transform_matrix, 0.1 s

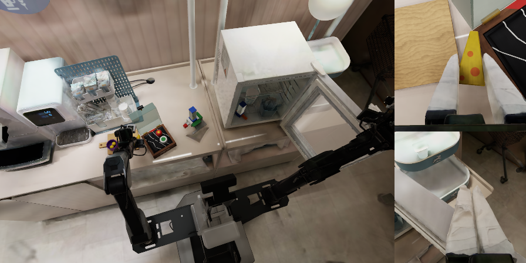R 159 -645 493, 69 -64 -35, -68 -73 1, 0. L 472 290 89, 57 -14 -81, -27 -96 -3, 28. Camera -51 93 1136, 41 -12 -90, -28 -96 0
right matrix: 0.260 -0.679 0.687 0.159 -0.232 -0.734 -0.638 -0.645 0.937 0.006 -0.349 0.493; gripper: 0.000
left matrix: 0.777 -0.271 0.568 0.472 -0.234 -0.962 -0.139 0.290 0.584 -0.025 -0.811 0.089; gripper: 0.028

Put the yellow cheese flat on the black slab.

right matrix: 0.260 -0.678 0.687 0.160 -0.233 -0.735 -0.637 -0.645 0.937 0.006 -0.349 0.493
left matrix: 0.760 -0.071 0.645 0.460 -0.072 -0.997 -0.025 0.245 0.645 -0.028 -0.763 0.093; gripper: 0.021
